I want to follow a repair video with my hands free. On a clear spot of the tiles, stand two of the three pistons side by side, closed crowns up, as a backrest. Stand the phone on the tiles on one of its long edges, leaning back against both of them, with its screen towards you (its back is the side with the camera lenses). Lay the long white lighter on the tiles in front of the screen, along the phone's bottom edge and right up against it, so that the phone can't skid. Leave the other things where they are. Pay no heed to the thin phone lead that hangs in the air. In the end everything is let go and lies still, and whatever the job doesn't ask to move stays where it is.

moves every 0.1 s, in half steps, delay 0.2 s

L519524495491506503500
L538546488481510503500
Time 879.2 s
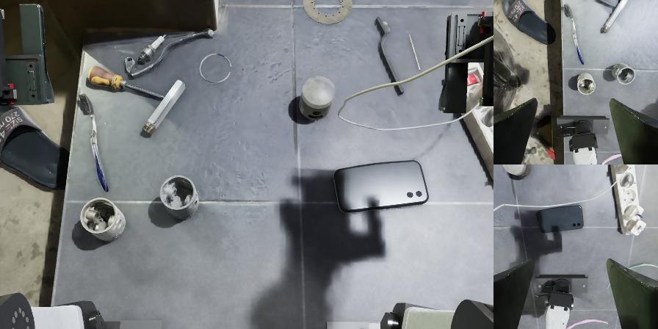C571 R572635314500589546600500499087 L435635317502589546600497501087

L547556485479514507500
L547556485478514509500
L545558485478512509500
L543556486480512509500
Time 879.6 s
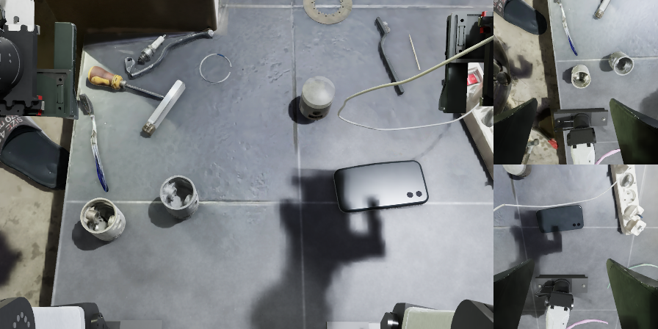C571 R572635314500589546600500499087 L442643315505593536600497494087

L542558488480512509500
L544562489478512511500
L544562489476512510500
L546566489476512510500
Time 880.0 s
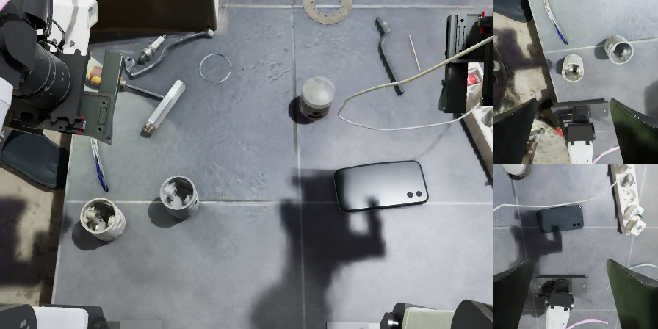C571 R572635314500589546600500499087 L451653311504597523599499485087

L546566489476512508500
L544564489478512509500
L546564489478512509500
L549564487476512508500
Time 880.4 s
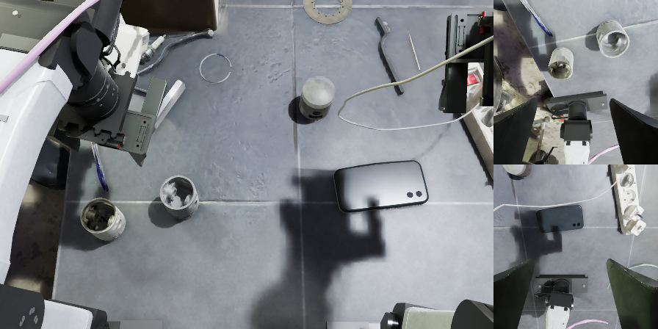C571 R572635314500589546600500499087 L458662309502600510597500477087

L549562487476512508500
L549566487476512508500
L547564487479512507500
L543558486481512505500
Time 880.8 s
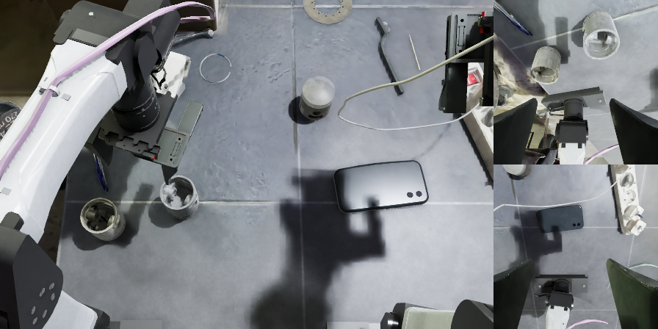C571 R572635314500589546600500499087 L466672306498600495595500469087

L534544489485508504500
L523538494489506502500
L517536495492504501500
L513534494494502499500
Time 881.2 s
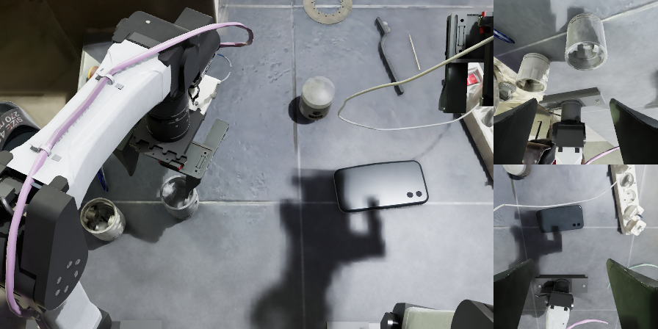C571 R572635314500589546600500499087 L473682304493599485592501462087

L513530494494502499500
L511526494
L511526496
L511524494
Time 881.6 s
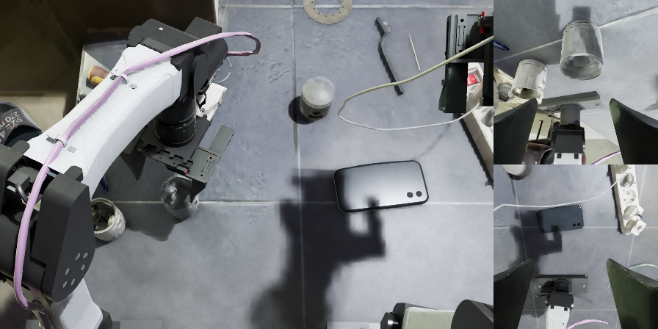C571 R572635314500589546600500499087 L474687304492598483592501461087

L511524494494502499500
L511522494494502499500
L511518496
L509512495
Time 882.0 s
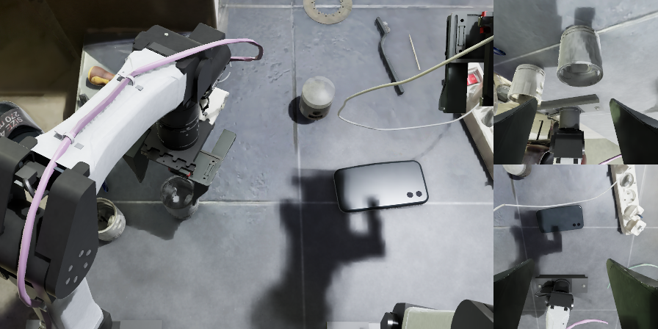C571 R572635314500589546600500499087 L475690304491598482592501461087

L509508497
L509508497
L509508497
L507506497
L503504496
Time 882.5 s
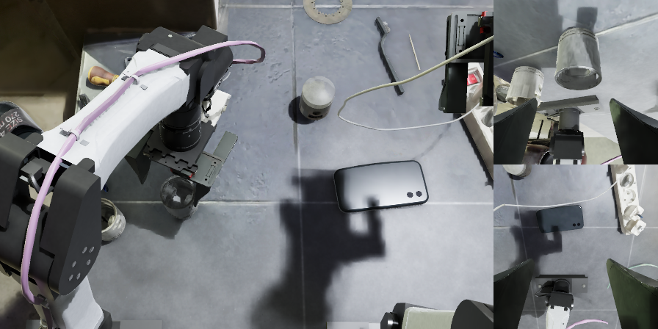C571 R572635314500589546600500499087 L475691304491598481592500460087

hold
hold
hold
hold
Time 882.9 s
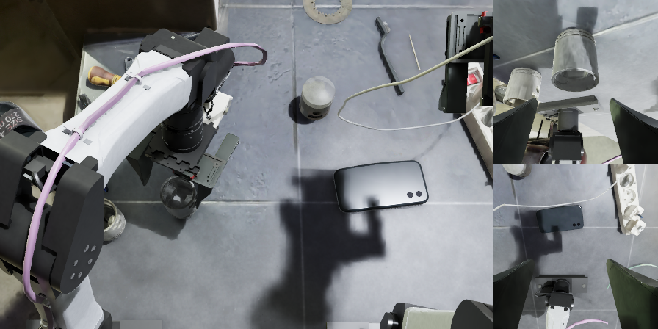C571 R572635314500589546600500499087 L476691303492598480592499460087

L500522500
L502538500500502500500
L499544496
L499528496
L498522498
L500520500
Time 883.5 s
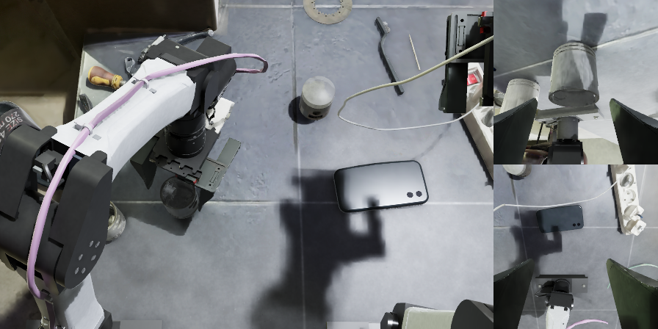C571 R572635314500589546600500499087 L476697304492598481592499460087

L498522498
L498520498
L498516498
L498516500
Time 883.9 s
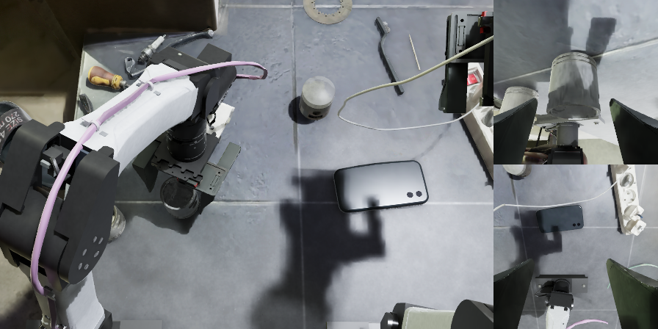C571 R572635314500589546600500499087 L476701303492598481592499460087

L498516500
L498514500
L498508498
hold
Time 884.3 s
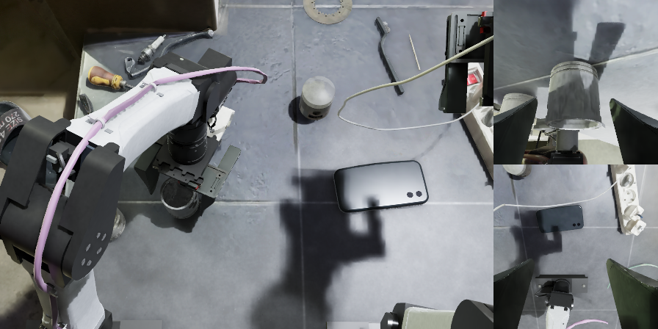C571 R572635314500589546600500499087 L476704303492598480592499460087

hold
hold
L500500500500502500460
L500500500500502500460
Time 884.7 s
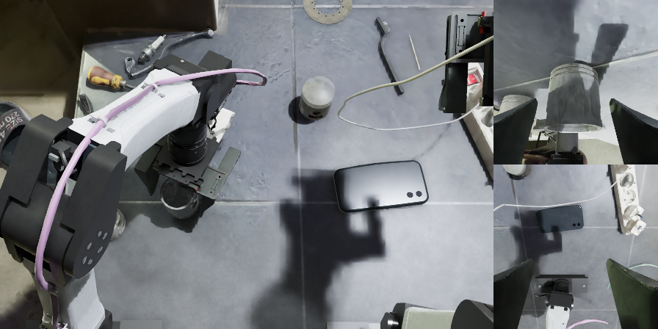C571 R572635314500589546600500499087 L476705303492598480592499460087

L500500500500502500475
L498500502500502500488
L498500502500502500488
L498500502500502500488
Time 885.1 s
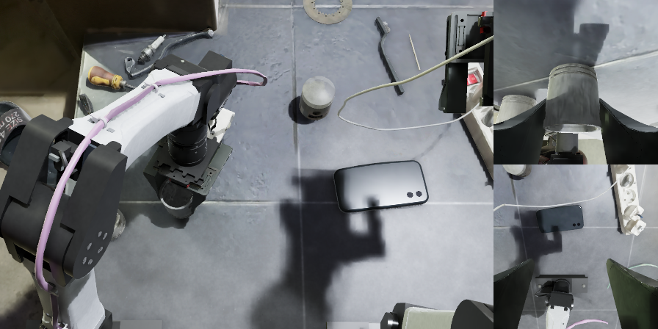C571 R572635314500589546600500499087 L476705303492598480591499460057

L506484513507502497490
L512468524511502494490
L528462541521498481490
L547458560532494467490
L558452568537490457490
L562446567536488451490
L555444559532488452490
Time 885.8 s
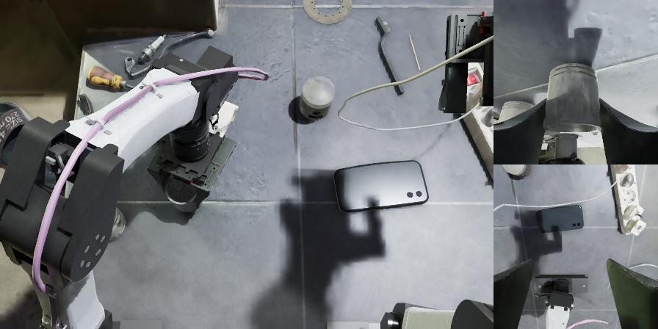C571 R572635314500589546600500499087 L478705305496599484591497459057

L550448554532488452490
L545448548530488454490
L544448543528490454490
L543444545530492454490
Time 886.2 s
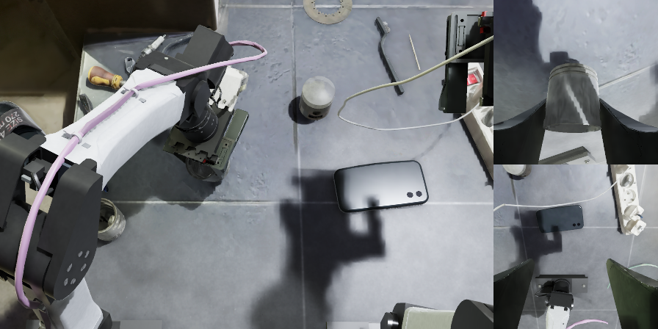C571 R572635314500589546600500499087 L489701318522597506590482460057

L541440547530494454490
R478510509496496515500 L538434542530496454490
R454522519491494531500 L536430540530498454490
R433530526487490545500 L535424536531500454490
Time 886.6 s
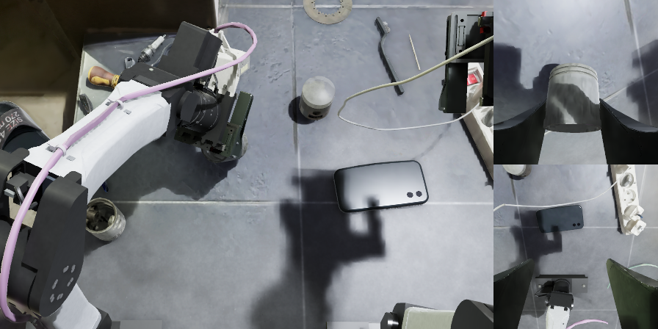C571 R572635315500589546600500499087 L496698326542588522585470458057

R423532528486490552500 L533420534531502454490
R417530527485490556500 L528414527531504454490
R413528527485490558500 L525410524533506455490
R409528526484488560500 L522406518533508457490
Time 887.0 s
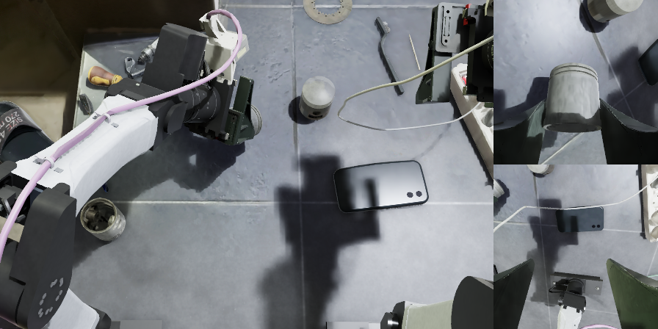C571 R565640319483590539598518502087 L502693333559572536578461451057

R407528528484488560500 L519406511535510459490
R408524530486488561500 L516404502534514461490
R408522530486488561500 L511404498536516463490
R410520528486488561500 L508406489538518463490
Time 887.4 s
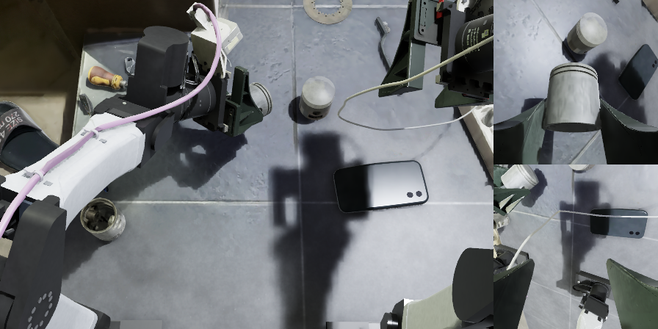C571 R554646323458585530590543503087 L506685337573551546568458440057

R410518528484490560500 L503410482540518466490
R411518526484490560500 L498420471537520469490
R411516526484490562500 L497426467539520472490
R413514525484490562500 L494432463539522474490
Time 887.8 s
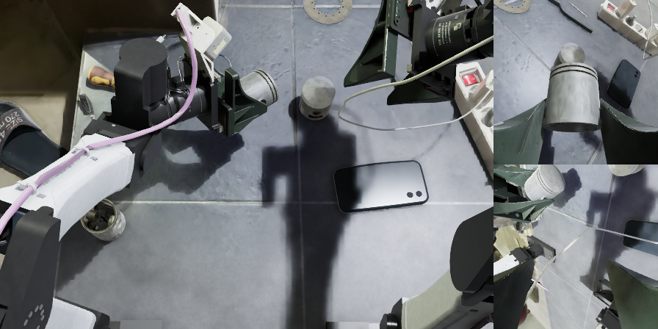C571 R544651327438575522577563503087 L507677337582530548557461427057

R415512523482488562500 L492438458538522476490
R412512521482488562500 L489446456540522478490
R408514520482490562500 L489454454537522482490
R407510500484492550500 L491476466520516489490
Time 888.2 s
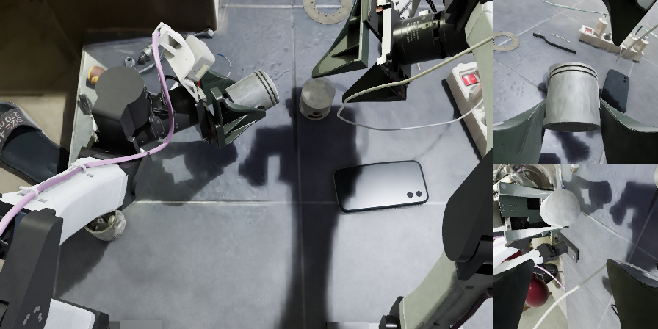C571 R532657332419558514558581501087 L507670333589507544544473414057

R416502483482496538500 L493494483503510496490
R427494472482498527500 L492494497
R453478474485500518500 L491486503
R462466474490500515500 L491484505
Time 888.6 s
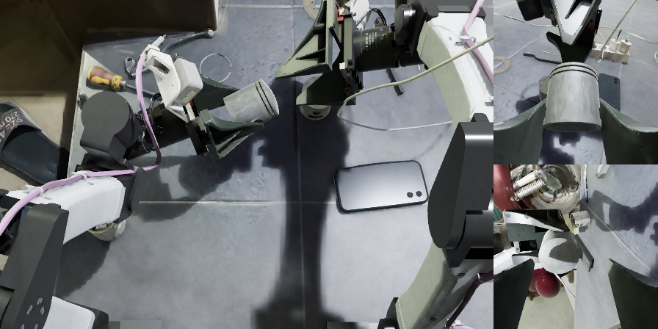C571 R517665335408538508538592501087 L507666326594494535534485407057

R467468479496500512500 L491484507
R465474476494498509500 L493484505
R470478475495498507500 L497484504
R475480480497498508500 L500484502
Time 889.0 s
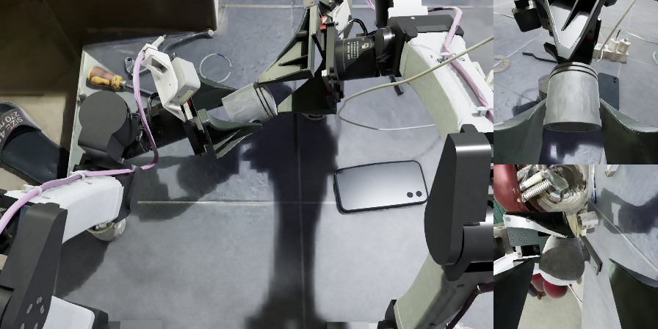C571 R511666333407535507535594497087 L506666327594494535533484407057

R478480482499498506500 L500486502
R480482483 L500486502
R478484482 L500486502
R482484485 L500488502
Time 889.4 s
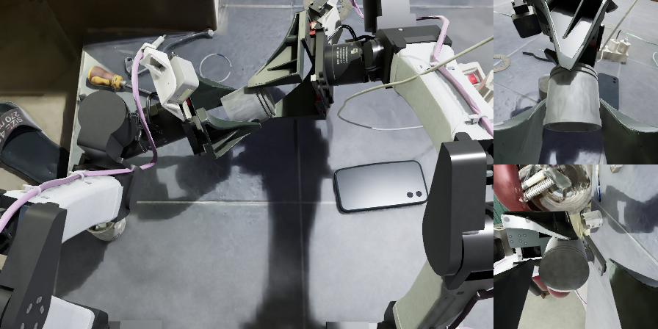C571 R508666331406534507533594495087 L506666327594494535534483407057

R488482488 L499492504
R493482491 L499494504
R495482491 L502494502
R495482491 L502494502
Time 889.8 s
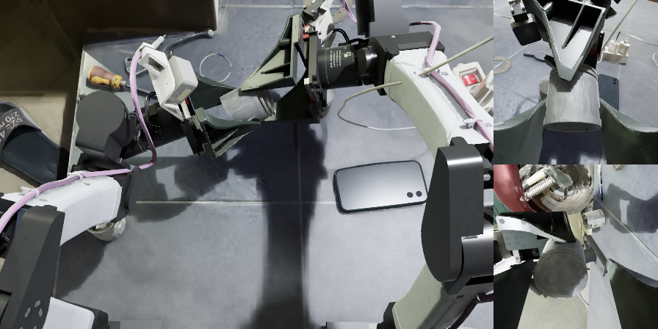C571 R506666330406533506533594494087 L506665327593494535534484407057

R495482493 L502494502
R495484495 L502496502
R497492495
R498496498
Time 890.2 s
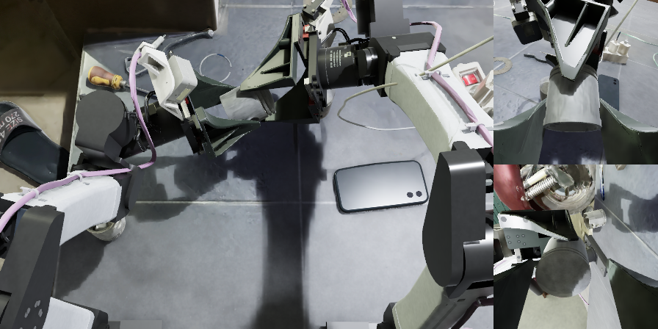C571 R506665330406533506532594495087 L506664327593493535534484407057

hold
hold
R498494498500500502485
R496490499500500502485
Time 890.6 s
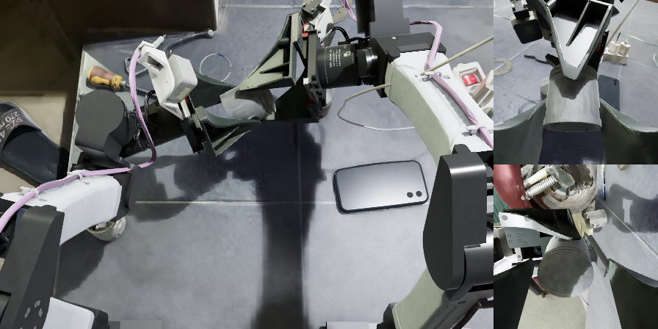C571 R505664330406533506532595496087 L506664327593493535534484407057

R496490497498500502463
R498494500498498502471
R500494500500498502484
R500496502500500500488
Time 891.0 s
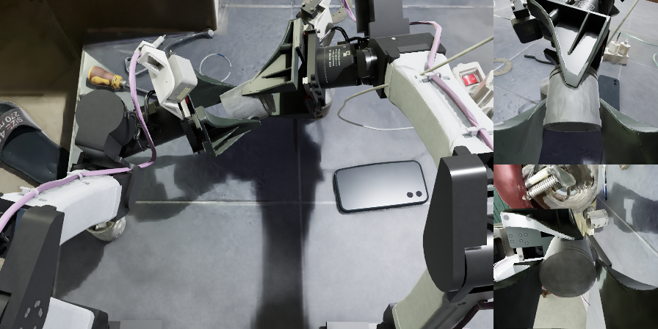C571 R505664329406532506532595495060 L506664327593493535534484407057

R500496502500498500488
R500496500500498500488
R500496502 L500500500500500500520
R499496504 L500500502500500500520
R499496506 L500502502500498500514
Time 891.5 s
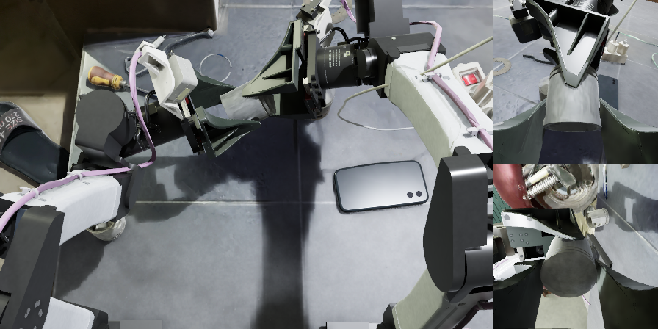C571 R505663329406532506532595494057 L506664327594493534533484407059

R499494506 L498506498
R499496506 L498508498
L498508498
L472518487
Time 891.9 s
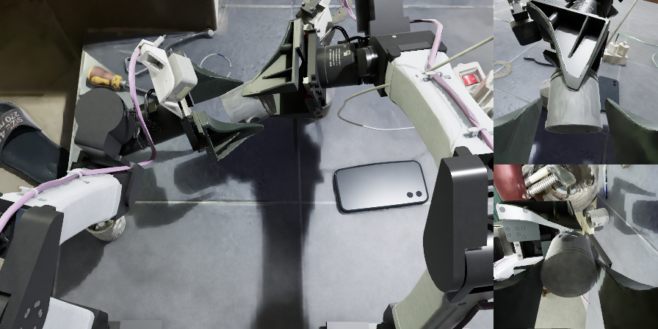C571 R505663329406532506532595496057 L506663327594493534533486407076

L445526477
L427536464
L429544448495506505500
L433548437498510510500
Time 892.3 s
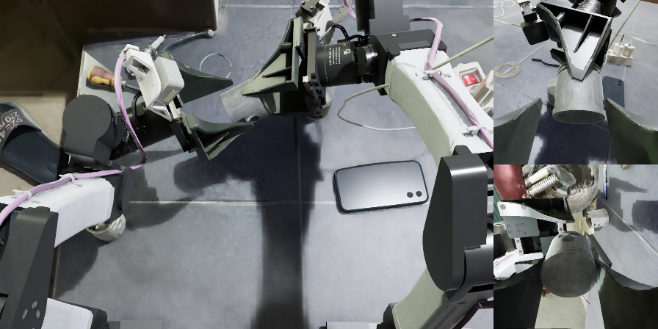C571 R505663329406532506532595496057 L500663327592491538537489408076

L450540444498510510500
R503510507509494491490 L484532447511512518462
R504524515521486483490 L510526449522512526462
R506536525534480475490 L526522451535512532479
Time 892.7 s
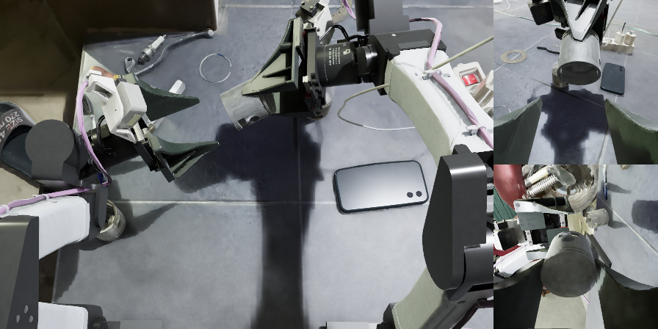C571 R505663329406533505533594495057 L490667322592494538537491408067

R509546530545476469490 L533518457547510536500
R511550530550474467490 L534520465551508536500
R513552530552474466490 L530520474553504537500
R515554531548474465490 L530522478551502538500
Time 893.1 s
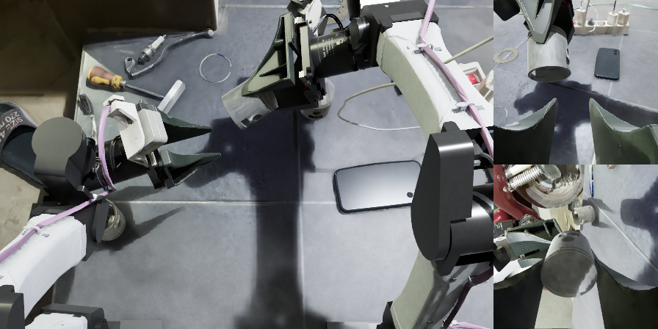C571 R505666332409542499542590507057 L494668314595503532531507405038

R518554529544474464490 L529522482549500538500
R520554529544474464490 L528516486551500536500
R520554529542476464490 L528514490549498536500
R520552529540476462490 L526514490547498538500
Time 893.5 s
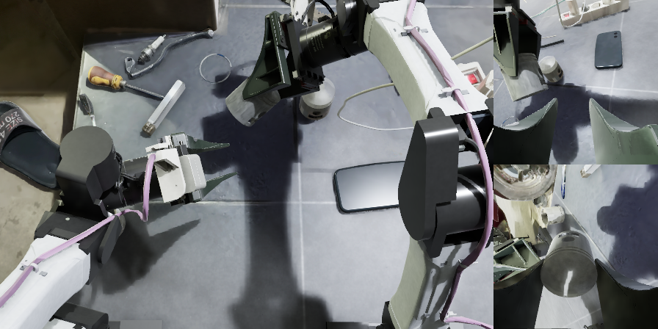C571 R506672336417556498552579532057 L500670308595513529523533409038

R520552529538476462490 L526514492547498538500
R522552528538476462490 L525508496549496536500
R524552528538476462490 L527504496549496536500
R526550530538476462490 L525504496547496536500
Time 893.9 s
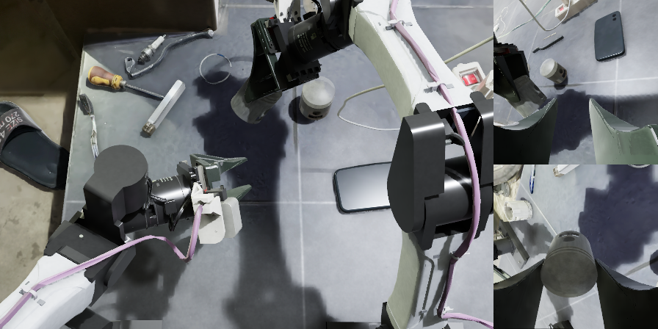C571 R507678339426567500557564551057 L505672303593523530514553417038

R525548536539476460490 L525502498545496537500
R526548539541476460490 L524500500547494538500
R526548539541478460490 L527498498547494536500
R529548537541478460490 L525502498545494537500
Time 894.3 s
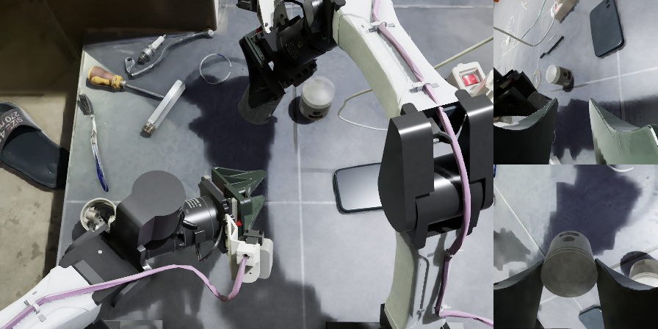C571 R508685342439579503558542570057 L512674298589532533498574433038

R532554529535478459490 L523510497542494539500
R534564517526482462490 L518508501539494534500
R533564511521486467490 L514506504534494530500
R534562505515492472490 L511504506527494524500
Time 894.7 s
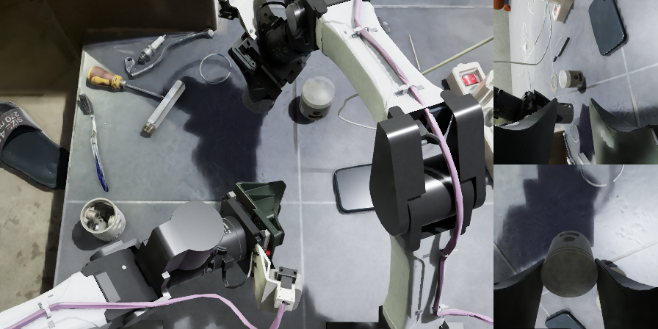C571 R509690349449585514552517584057 L518674294584538539484586451038

R530556501510494475490 L512502504521494520500
R526544500507496479490 L508502503516496515500
R523536497505498483490 L510504502514496514500
R521530495502500486490 L512504498516498517500
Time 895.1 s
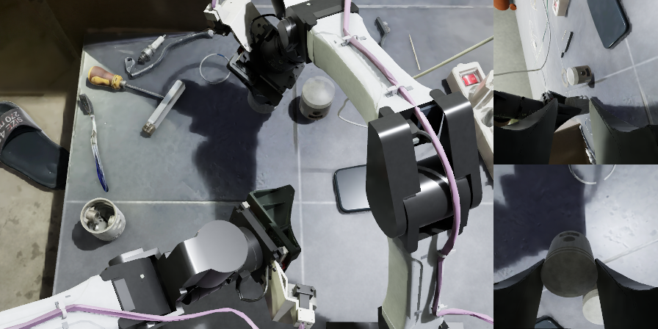C571 R510696351456588519548505588057 L520674294579541546475590463038

R521528495500502488490 L517504495516500517500
R521526495500504490490 L517502497518500517500
R519526495500504490490 L517502497518500517500
R517520495499502492490 L512502500512498512500
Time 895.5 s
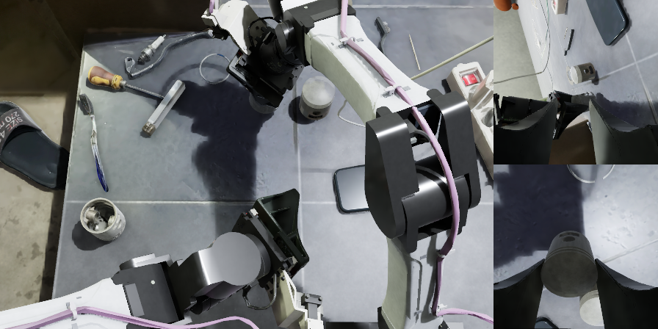C571 R511696351458588520546502589057 L521675293576543549469590469038

R511510498499502494490 L508500501507498507500
R506504501 L506500503
L508500501
L510502500
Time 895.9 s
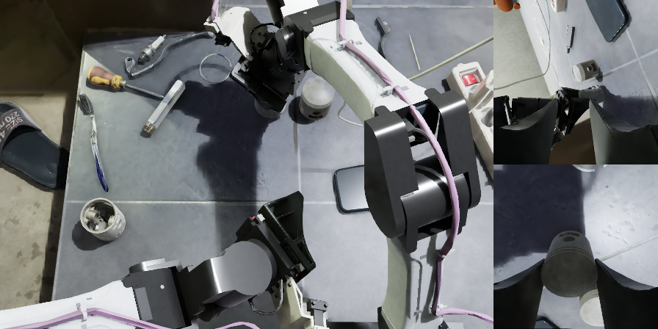C571 R513699350462590520547501588057 L522675292574544552464590475038

L510502500
L506502499
hold
hold
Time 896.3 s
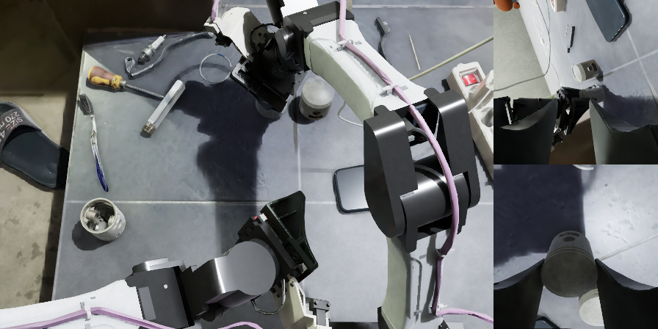C571 R513700350462590520548500588057 L523675292573544552463590476038

hold
hold
hold
hold
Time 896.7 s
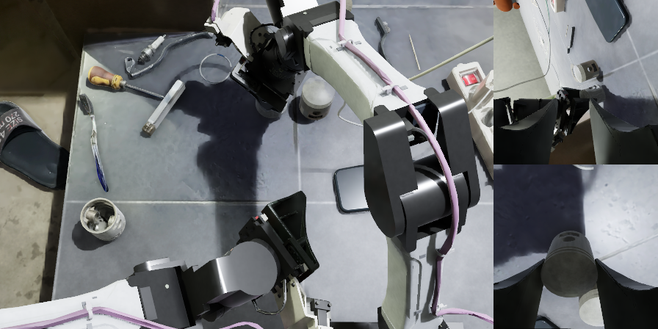C571 R513700350462590520548500588057 L523675292573544552463590476038

R500504502500500498490
R499510504
R499516504501500496490
R499516506
R497516508503500494490
R497512506503500494490
R497508504
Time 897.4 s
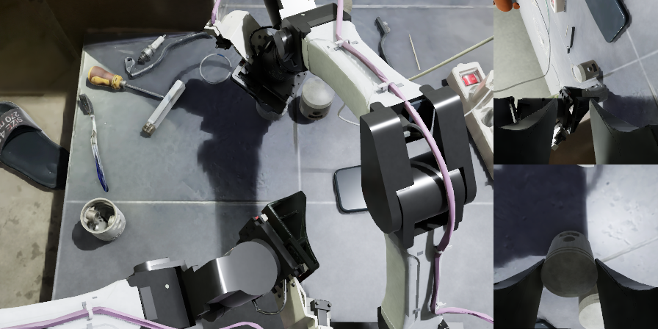C571 R513702350463591519548501588057 L523675292573544552463590476038

R497504506
R497504504
R497504504
R497504504
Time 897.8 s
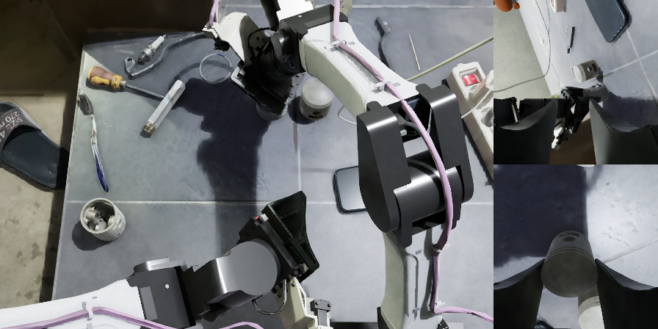C571 R513703350465592519548500588057 L523675292573544552463590476038

R500504502
hold
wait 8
R500502500500500500520
R500504500500500500520
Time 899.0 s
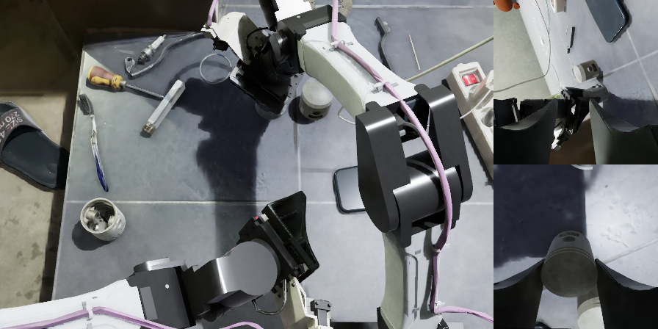C571 R513703351465591520547499588057 L523675292573544552463590476038

R500502498498500500514
R501492496
R500490498
R500490498
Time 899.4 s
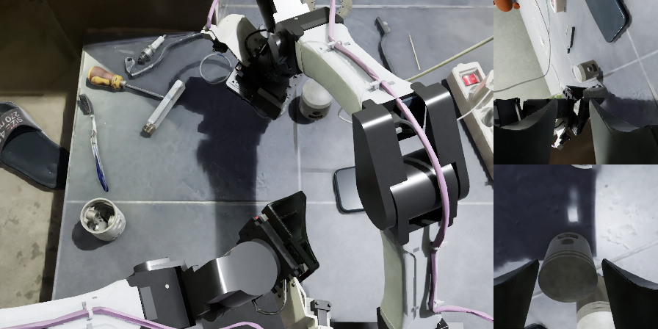C571 R513705351466592520548498588076 L523675292573544552463590476038

R507462493
R514436490
R522394491506498503500
R524356500515496506500
R541374496521488507500
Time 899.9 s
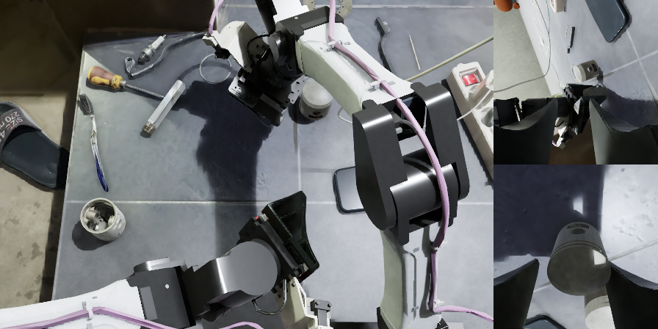C571 R515705347469594514548503588076 L523675292573544552463590476038

R556414489523482506500
R570462466516476501500
R554492464506478499500
R552500464506476499511
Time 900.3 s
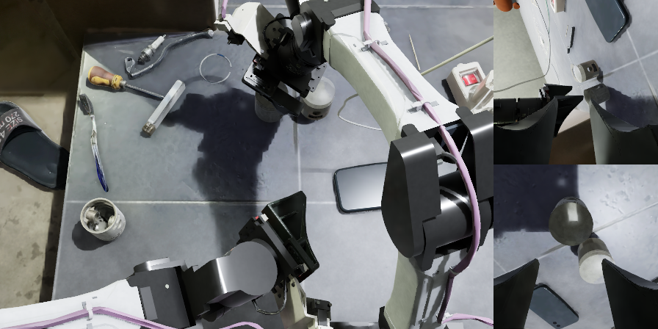C571 R520689345467593519545498589076 L523675292573544552463590476038

R557496460510474500511
R566492454512472500507
R549486471514476502500
R547488471514474502500
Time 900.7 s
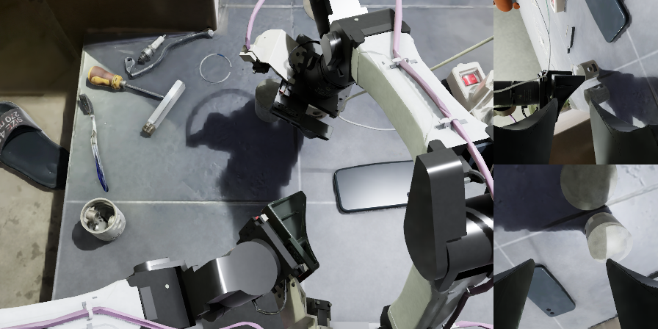C571 R532692336469594514534497594086 L523675292573544552463590476038

R552496464512472500500
R566500454511470498500
R550494467512474500500
R548496465510474500500
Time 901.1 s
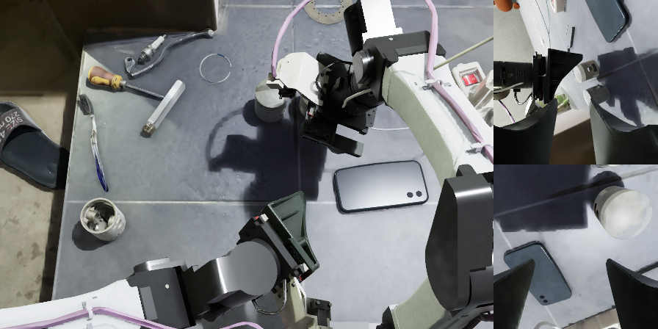C571 R542692330468594514523494597086 L523675292573544552463590476038

R554500456508472499500
R565502449508470499500
R549500461508474499500
R544500462510472500500
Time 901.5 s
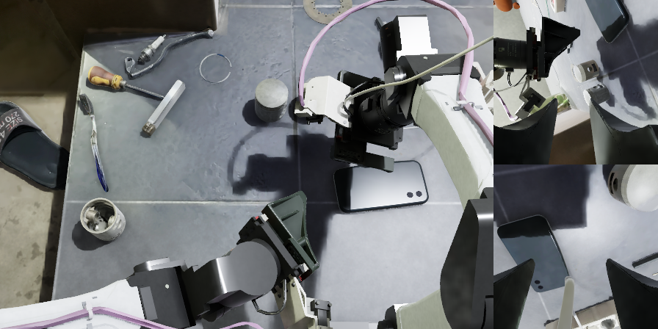C571 R552693324469594513513490599086 L523675292573544552463590476038

R547504457510472500500
R554506454508472499500
R545504460508474499500
R527512472508476499500
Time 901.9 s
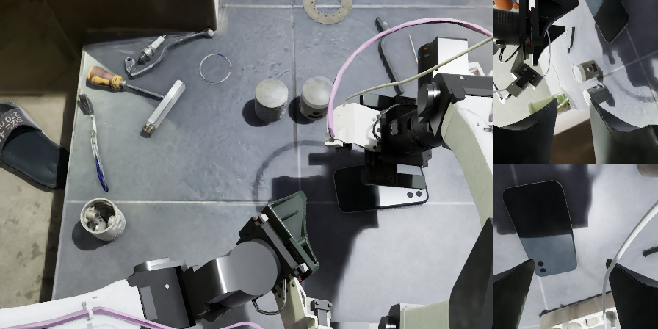C571 R561695317469594512502488599086 L523675292573544552463590476038

R515520480506482501500
R508522485506488503500
R507520491506492503500
R506518491506494503500
